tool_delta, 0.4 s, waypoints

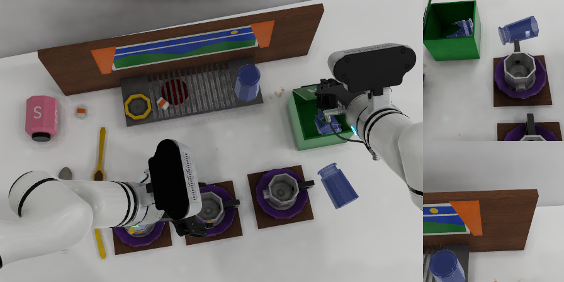R 193 777 329, -11 77 63, 98 0 18, 17. L -17 844 146, 49 86 14, 18 5 -98, 59. Camera 929, 0 96 29, 100 0 0

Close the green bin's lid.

R466500501500502499496 L500500500500500500501
